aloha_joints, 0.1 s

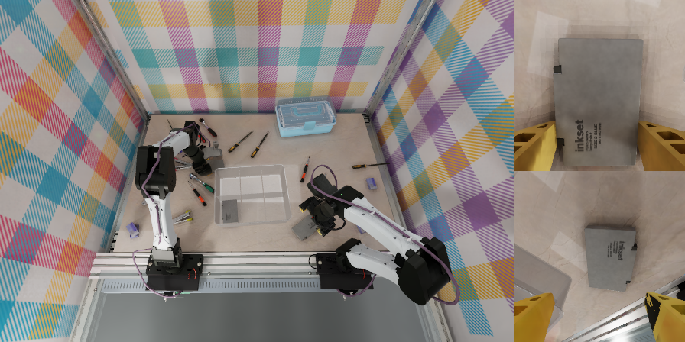R joints 34 60 39 -58 -6 85, 142 -193 85, 9 19 -98, -78 -59 -19, 77. L joints -4 125 90 -50 17 70, 422 229 15, 6 -29 -96, -96 -27 2, 63. Camera -162 6 950, 51 0 -86, 0 -100 -1
[-0.067, 2.176, 1.564, -0.865, 0.290, 1.216, 0.68, 0.588, 1.044, 0.672, -1.017, -0.111, 1.488, 0.83]

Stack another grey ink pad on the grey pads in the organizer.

[-0.067, 2.176, 1.564, -0.866, 0.291, 1.216, 0.50, 0.543, 1.118, 0.590, -0.858, -0.187, 1.430, 0.84]
